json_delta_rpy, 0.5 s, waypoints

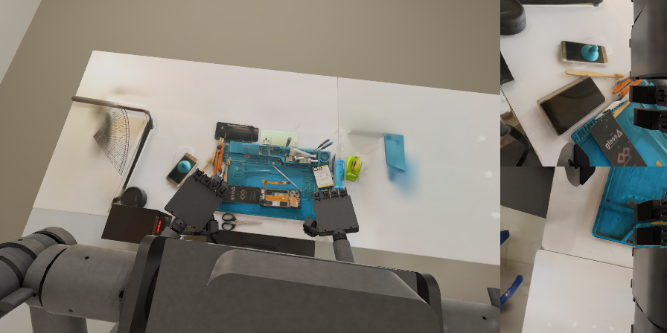R 214 -202 48, -26 -21 -94, -82 56 10, 71, tips -106 -35 153, -140 -108 149, -121 -131 148, -52 -80 42, -35 -101 41. L 209 220 151, 7 26 -96, 96 23 13, 76, tips -107 43 150, -142 125 146, -117 143 148, -47 84 40, -29 104 40. Camera 87 50 1035, 29 4 -96, 14 -99 0

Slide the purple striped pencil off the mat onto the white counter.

{"right": {"position": {"x": 11.1, "y": -3.4, "z": 0.0}, "rotation": {"roll": -2.7, "pitch": -0.7, "yaw": -3.4}, "grip": 0.43, "thumb": {"thumb_x": 0.3, "thumb_y": 0.1, "thumb_z": 0.0}, "index": {"index_x": -0.3, "index_y": -0.5, "index_z": 1.4}, "middle": {"middle_x": 0.3, "middle_y": 0.3, "middle_z": -0.1}, "ring": {"ring_x": 0.0, "ring_y": 0.0, "ring_z": 0.1}, "little": {"little_x": -0.2, "little_y": -0.1, "little_z": -0.5}}, "left": {"rotation": {"roll": -0.1, "pitch": 0.1, "yaw": -0.4}, "thumb": {"thumb_x": 0.1, "thumb_y": 0.1, "thumb_z": -0.1}, "index": {"index_x": -0.2, "index_y": 0.2, "index_z": -0.2}, "middle": {"middle_x": -0.1, "middle_y": 0.1, "middle_z": 0.0}, "ring": {"ring_x": -0.1, "ring_y": 0.1, "ring_z": -0.2}, "little": {"little_x": 0.0, "little_y": 0.1, "little_z": 0.0}}}
